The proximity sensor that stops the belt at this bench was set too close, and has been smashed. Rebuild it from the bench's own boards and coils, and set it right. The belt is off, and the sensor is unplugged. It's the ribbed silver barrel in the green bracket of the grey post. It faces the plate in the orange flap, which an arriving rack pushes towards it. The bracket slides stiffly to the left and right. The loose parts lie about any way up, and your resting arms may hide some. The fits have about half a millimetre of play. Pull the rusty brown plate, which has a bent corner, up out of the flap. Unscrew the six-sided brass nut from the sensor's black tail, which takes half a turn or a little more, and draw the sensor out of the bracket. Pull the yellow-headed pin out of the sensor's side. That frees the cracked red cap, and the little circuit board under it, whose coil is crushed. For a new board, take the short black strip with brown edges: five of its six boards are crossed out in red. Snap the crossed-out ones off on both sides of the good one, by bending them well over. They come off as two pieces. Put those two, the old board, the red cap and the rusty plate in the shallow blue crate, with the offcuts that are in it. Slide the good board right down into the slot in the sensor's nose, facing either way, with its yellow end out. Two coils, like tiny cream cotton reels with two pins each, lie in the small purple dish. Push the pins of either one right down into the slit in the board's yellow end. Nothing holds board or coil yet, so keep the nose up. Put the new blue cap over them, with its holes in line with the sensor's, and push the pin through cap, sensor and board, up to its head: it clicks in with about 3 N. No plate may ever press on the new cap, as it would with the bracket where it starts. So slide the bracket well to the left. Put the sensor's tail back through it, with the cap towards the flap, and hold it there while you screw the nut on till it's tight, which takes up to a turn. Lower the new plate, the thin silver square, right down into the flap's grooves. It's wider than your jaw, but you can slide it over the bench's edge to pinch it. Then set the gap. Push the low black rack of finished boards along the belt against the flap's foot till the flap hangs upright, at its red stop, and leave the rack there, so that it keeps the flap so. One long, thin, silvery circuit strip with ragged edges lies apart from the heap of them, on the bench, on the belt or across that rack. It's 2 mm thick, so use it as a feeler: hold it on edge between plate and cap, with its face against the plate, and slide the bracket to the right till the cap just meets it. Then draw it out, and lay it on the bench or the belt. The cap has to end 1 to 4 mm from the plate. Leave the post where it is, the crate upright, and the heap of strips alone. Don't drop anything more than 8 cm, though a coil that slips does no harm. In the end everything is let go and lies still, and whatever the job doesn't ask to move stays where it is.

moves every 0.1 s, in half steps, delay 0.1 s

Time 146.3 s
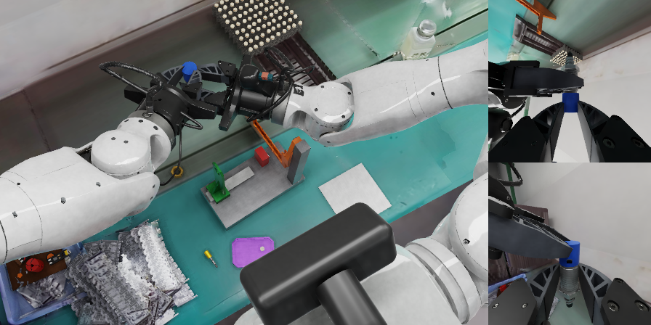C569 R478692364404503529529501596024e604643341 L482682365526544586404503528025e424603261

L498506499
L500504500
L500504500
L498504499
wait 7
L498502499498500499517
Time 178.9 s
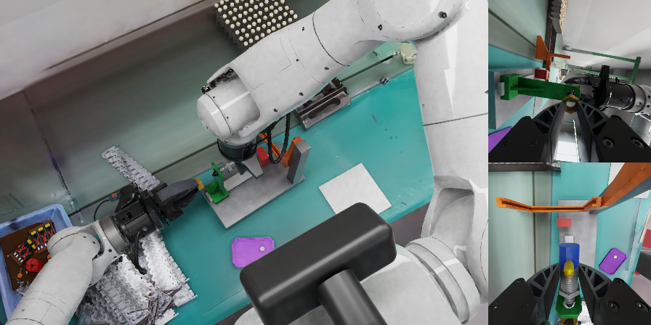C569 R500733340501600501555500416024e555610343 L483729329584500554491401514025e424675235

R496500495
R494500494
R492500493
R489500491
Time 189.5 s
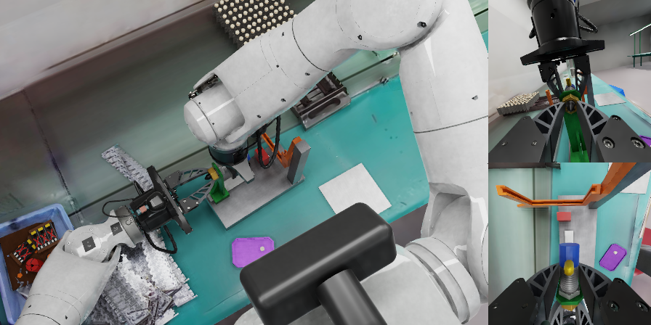C569 R496732337503600502554500416024e548607340 L490728334584502555552528419025e426678236

L504496497523502513500
L505496498511502506500
L505496498e507510492
L505496498e507510492
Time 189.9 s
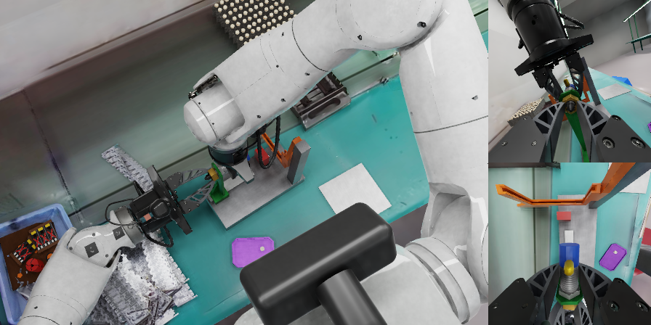C569 R496732337503600502554500416024e548607340 L490728334584502554549539422025e427679235

L509496500
L500500500
hold
hold
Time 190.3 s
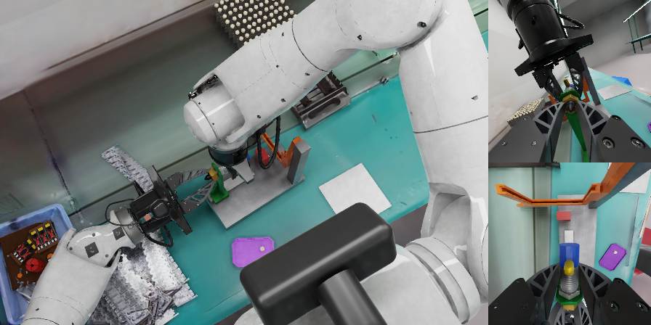C569 R496732337503600502554500416024e548607340 L490728334584501554549539422025e428680234

hold
hold
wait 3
L500500500499498502514
L500500500499498502512
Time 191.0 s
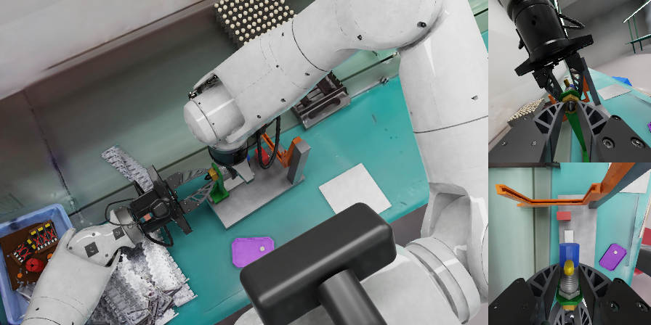C569 R496732337503600502554500416024e548607340 L490728334584501554550539422029e428680234

L499502497500500500508
L496504498
L498504499
hold
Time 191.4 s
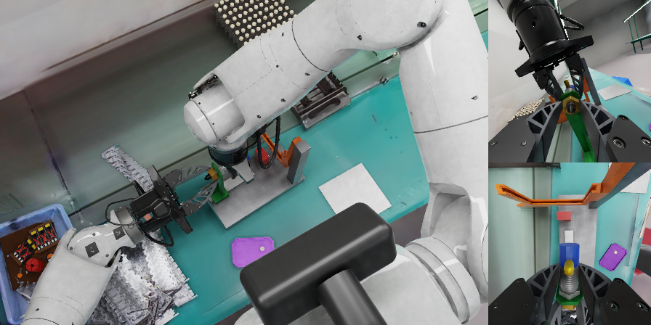C569 R496732337503600502554500416024e548607340 L490728334584501554550539423036e428679234

L498502499479500488500
L498502499461500476500
L496502498437500461500
L496504498418498450500
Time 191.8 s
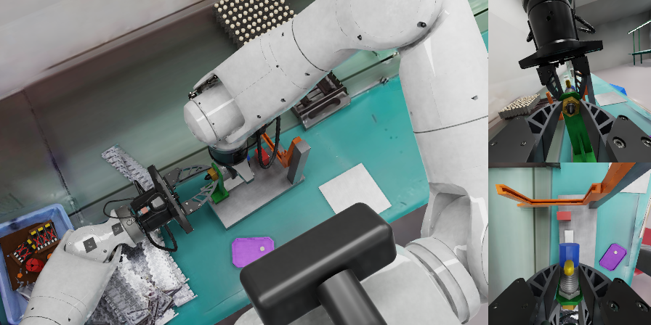C569 R496732337503600502554500416024e548607340 L490728334584501554554506416036e427679235

L496502498414500446500e507508492
L497498496415500444500e510514490
L497498501413496443500
L501502498413498443500
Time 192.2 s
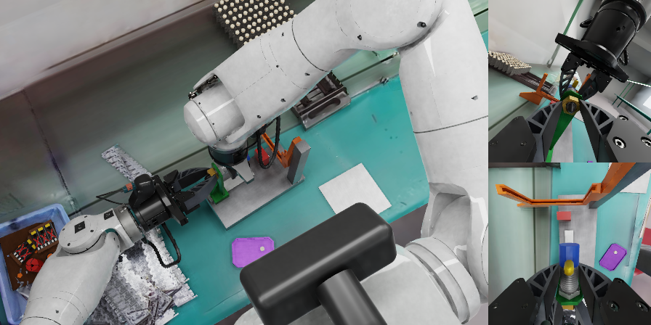C569 R496732337503600502554500416024e548607340 L489728334584502554542434437036e428680235

L501498498415498444500
L500500500414498446500
L498502499429500454500e513514489
L498502499444500465500e515516490
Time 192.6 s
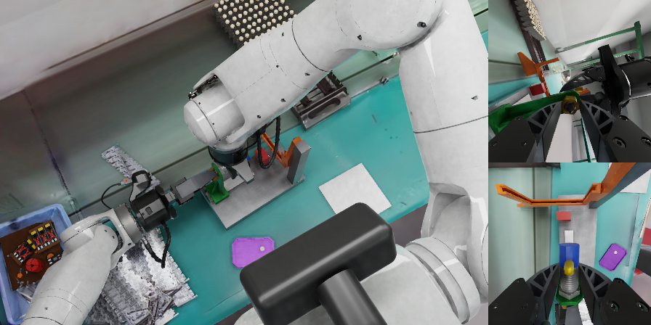C569 R496732337503600502554500416024e548607340 L490728334585502553508401490036e429681234

L500502500462498474500
L501502498473498483500
L498504499486498492495
L499502497496500498495
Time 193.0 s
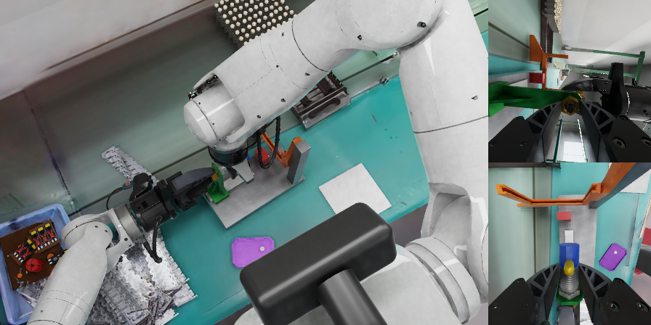C569 R496732337503600502554500416024e548607340 L490728334584501554494401511035e430682233

L499502497500500500490
L499502497500500500490
L499502497499500502490
L498500499500500500490
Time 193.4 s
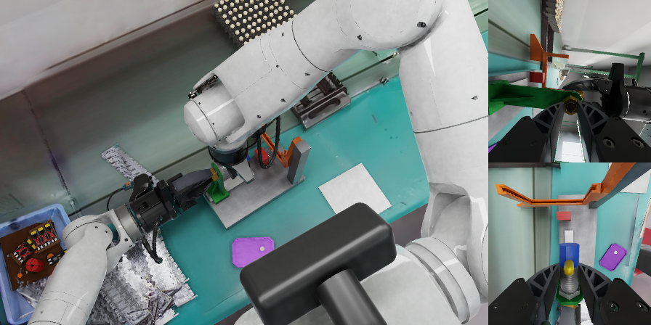C569 R496732337503600502554500416024e548607340 L490728334584501554494401511025e430682233

L498500499500500500495
L498500499500500500495
L499500497515502510495
L501500498531502519505
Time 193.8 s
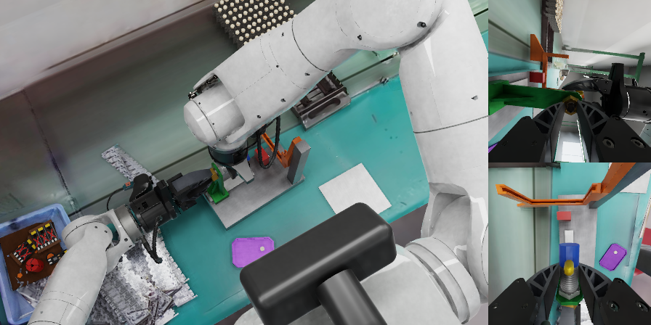C569 R496732337503600502554500416024e548607340 L490728334584501554497400506025e430682233

L500500500551502532500
L500500500565500543500
L501500498569502545500
L501500498569502545500
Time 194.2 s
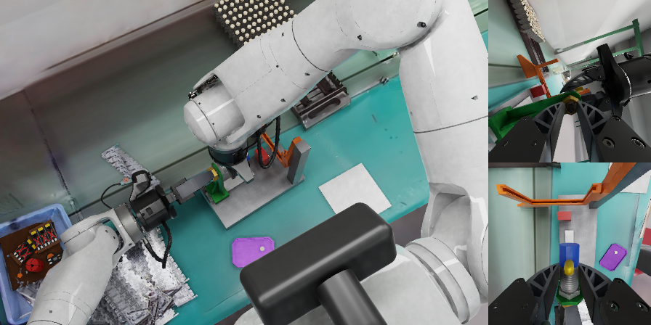C569 R496732338503600502554500416024e548607340 L490728334584501554525410463025e430682233

L501502498571502546500
L501502498571502546500
L501502498569500545500
L501500498569500545500e509512487
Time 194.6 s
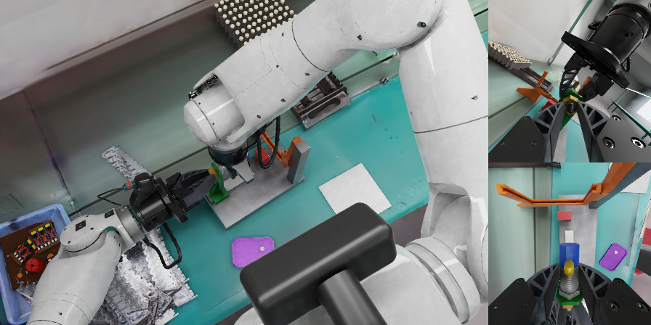C569 R496732338503600502554500416024e548607340 L490728334584501554548454426025e430682233

L501502498565500543500e512514486
L500500500562500541500
L500500500547500531500
L501500498532500520500
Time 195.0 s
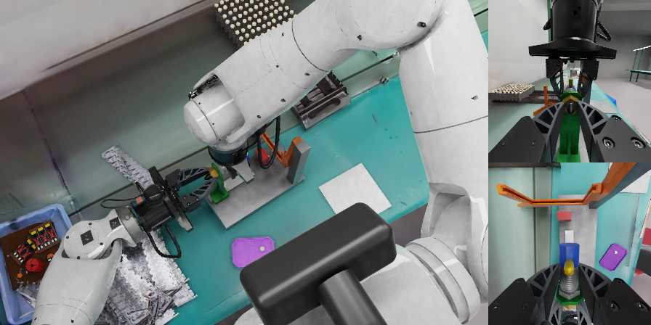C569 R496732338503600502554500416024e548607340 L490728334584502554554505416025e431684231

L501500498529500518500
L501500498529500518500
L500500500524502515500
L500500500518502512500
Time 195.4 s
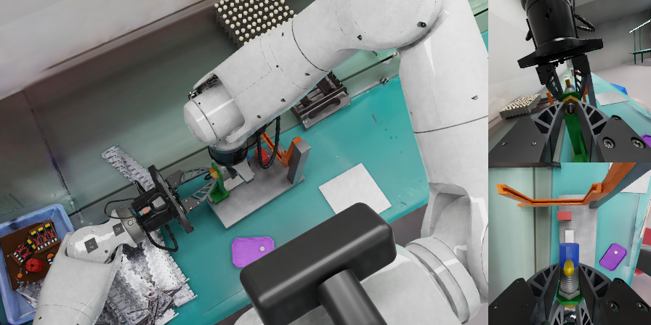C569 R496732338503600502554500416024e548607340 L490728334584501554552527419025e432684231

L500502500513500509500e514512492
L500500500510500508500e515514490
hold
hold
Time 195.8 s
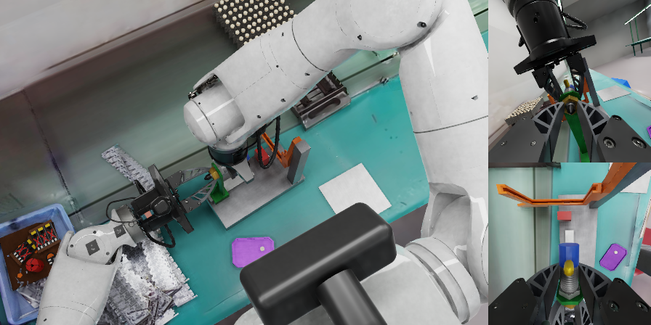C569 R496732338503600502554500416024e548607340 L490728334584502554550536421026e434686230

hold
hold
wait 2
R500500500500500500519 L500500500500500500514
R500500500500500500519 L500500500500500500514
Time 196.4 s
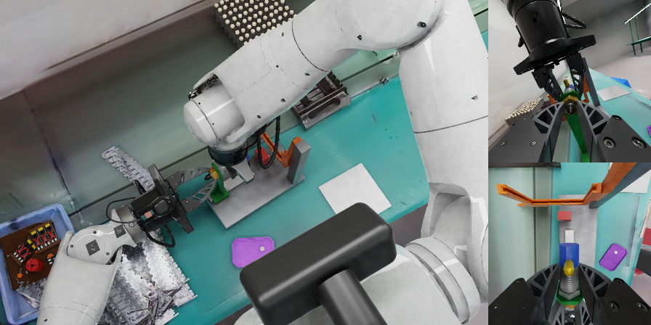C569 R496732337502600502554501416028e548607340 L490728334584502554550536421029e434686230

R504500502501502498514 L500502500498500499510
R505502503
R505502503
R504502500
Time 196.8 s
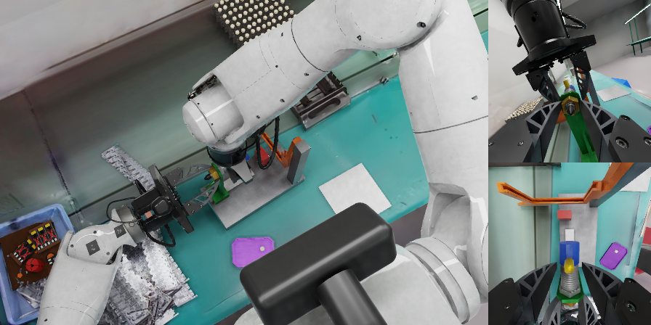C569 R496732337502600503554501416041e548607340 L490728334584502554550536421039e434686230

R504500500
R504490500 L493502496
R504482500 L490500492
R504478502 L485502490
R506480501 L487500491
R506482501 L486502492
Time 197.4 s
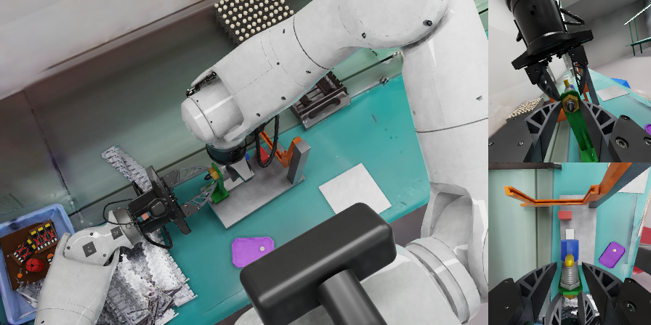C569 R495728337502600503554501416041e548605339 L489728333584502554550535421039e433686229

R504484500 L488502493e506506489
R504486500 L489502494e509506489
R504488500 L494502494
R504488500 L494502494
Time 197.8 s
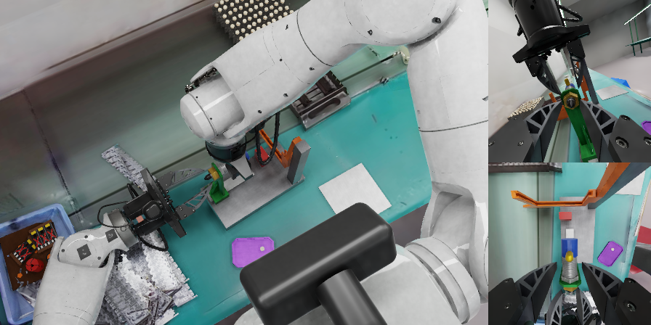C569 R495726337502600503554501416041e549603339 L487728332584502554550535421039e434686228

R504488500e499484490 L491500495
R506490501e499484490 L491500495
R506492501 L491502495
R506492501 L491502495
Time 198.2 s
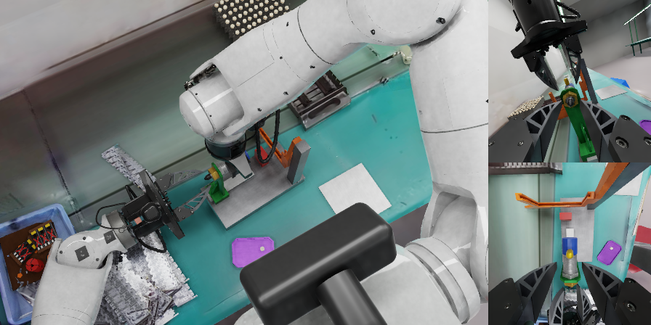C569 R495723337502600503554501416041e549600337 L486728331584502554550535421039e434686227

R504492500 L491500495e509508491
R504492500 L493500496e510508490
R504492500 L497500496
R504490500 L497502496
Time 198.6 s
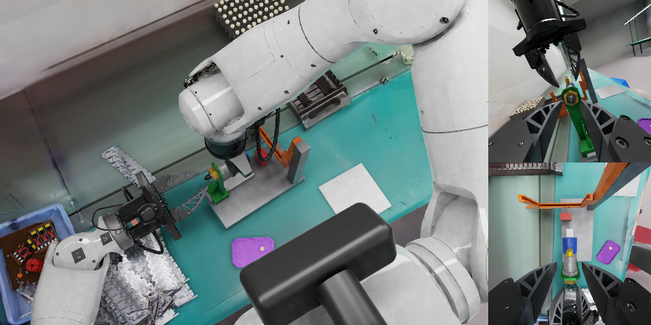C569 R495722337502600503554501416041e549599337 L485728330584502554550535421039e434686226

R506490501 L495502497
R506492501 L493500496
R504492500 L491500495
R504492500 L491500495
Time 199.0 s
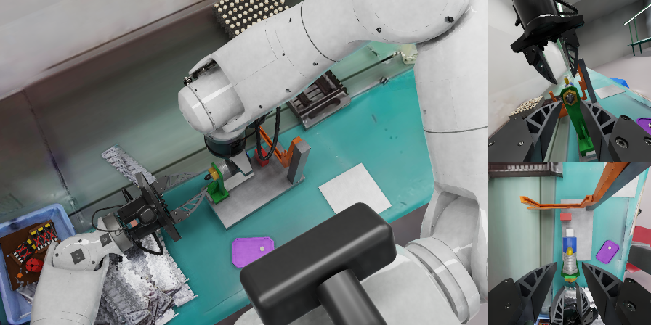C569 R495720337502600503554501416041e550598337 L484728330584502554550535421039e435687226

R504494500 L493502496e509508491
R506496501 L495502497e511508492
R506498501
R506500501
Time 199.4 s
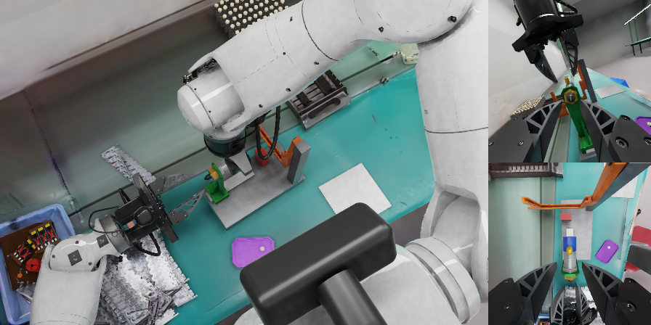C569 R495719337502600503554501416041e550598336 L483728329584502554550535421039e436687225

R506500501
R504500500
R504500500
R506500501
R506500501
R506500501
R506500501
R506500501
R504500502
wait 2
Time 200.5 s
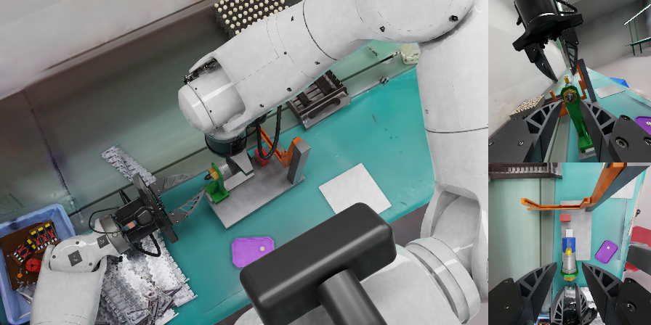C569 R496719337503600502554501416041e551597336 L483728329584502554550535421039e435687225

hold
R520482504494508499529 L493502496484498500476
R541464509488518498529 L487504491469496499476
R567436519481534497517 L483502486463494500486
R588418523475544495500 L484506484463496500500
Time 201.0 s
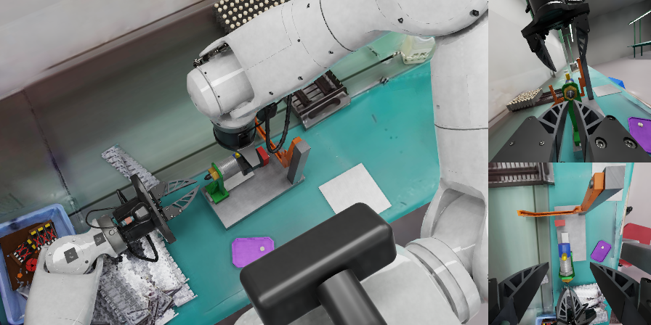C569 R504713338505600493543492410070e560593336 L481729328582512555553520417016e433684222

R596408528474546497500 L484504484463496500500
R597410526474546497500 L485504485463496500500
R602426535479544497500e585464462 L490498492479498500500
R606440547483540498500e573470463 L496496498
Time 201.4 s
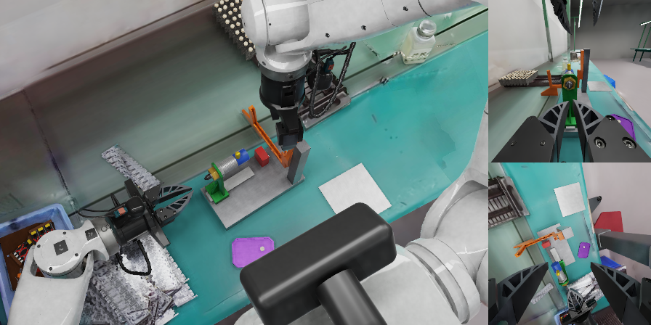C569 R524695343503596473512473404070e580587332 L478730326581525553555500416016e429680219

R614466558490534497500
R616486566496528498500
R615508552506532501500
R616524539514538503500
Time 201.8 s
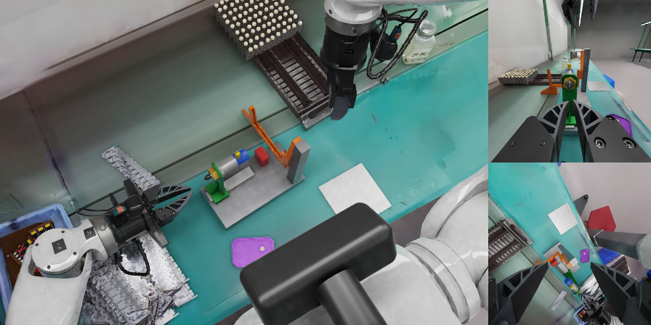C569 R547691356497596472490471405070e595585326 L478730326581525553555500416016e429680219

R582568500516546500500e583520470
R549604477518552496500e565534486
R523624462510548494500
R506630469507546492500
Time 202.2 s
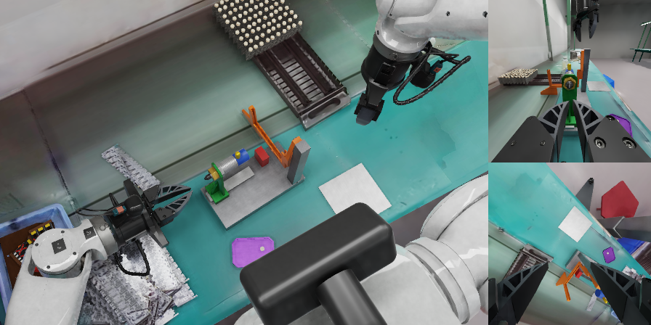C569 R560709356492599487456485411070e607592325 L478730326581525553555500416016e428680219

R498636471505544491500e485566560
R496636475507544492500e470570566
R502634476506544489500
R499634477505544491500
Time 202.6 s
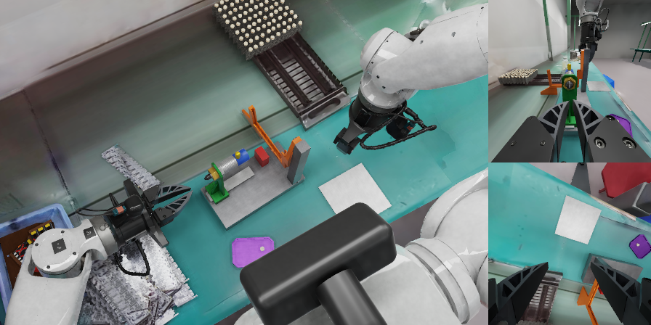C569 R559737352495600496428493431070e605607335 L478730326581525553555500416016e428680219

R501614482505536491500
R502592485504528493500
R498562492503518495500
R501542494502512496500
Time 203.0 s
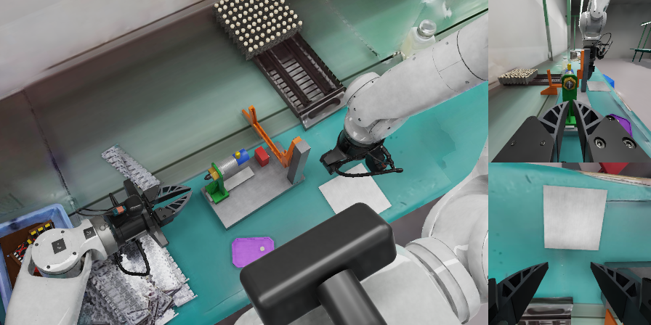C569 R559756349499600499415499448070e599620343 L478730326581525553555500416016e428680219

R498520499501506498500
R501508498
hold
hold
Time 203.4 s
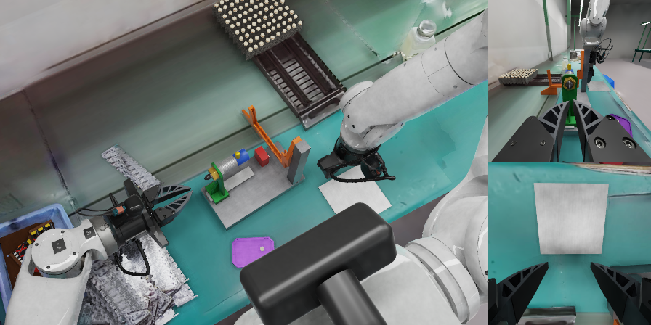C569 R559758349500600500413499450070e597624345 L478730326581525553555500416016e428680219

hold
R499512497
R498524495
R498528492
R498520495
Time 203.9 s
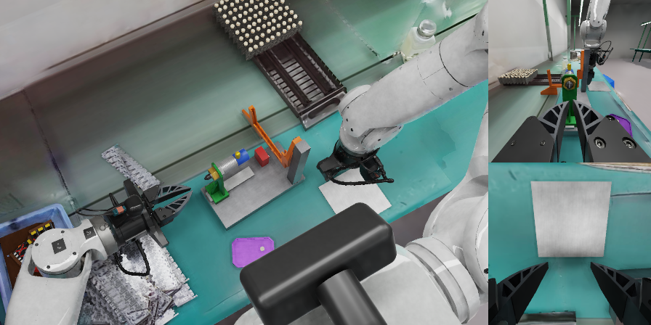C569 R559762348500600500413500450070e595626345 L478730326581525553555500416016e428680219

R498520499
R497526501
R498522499
R499512497
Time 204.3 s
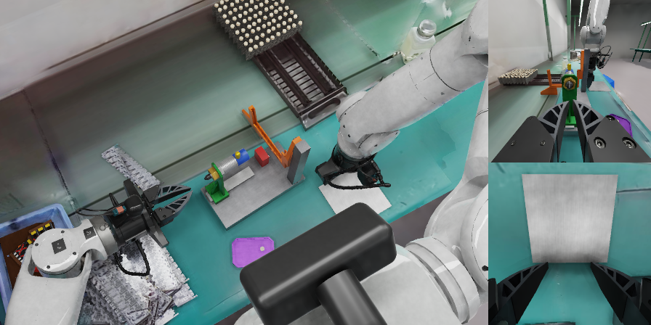C569 R559766347500600499413500450070e593629346 L478730326581525553555500416016e428680219

R501506498
R504504493
R506502489
R512500479
